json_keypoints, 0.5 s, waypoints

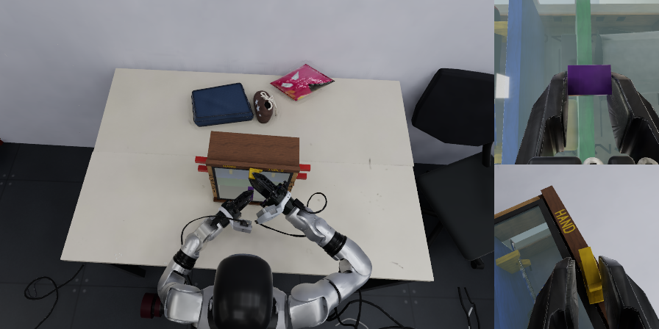R 315 -14 288, 55 78 29, 9 -40 91, 19. L 321 -7 136, 70 -71 0, 0 0 -100, 26. Camera -18 10 1096, 42 -1 -91, 3 -100 2
{"right": {"points": [248.4, -108.4, 253.8, 312.7, -6.6, 270.4, 316.3, -22.3, 306.2]}, "left": {"points": [236.7, 78.4, 135.8, 320.6, -7.4, 112.7, 320.7, -7.3, 158.6]}}

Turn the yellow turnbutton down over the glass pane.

{"right": {"points": [247.1, -99.0, 233.9, 310.1, -2.5, 272.7, 321.5, -28.8, 299.6]}, "left": {"points": [236.1, 77.9, 136.3, 320.3, -7.6, 125.5, 320.4, -7.7, 145.5]}}
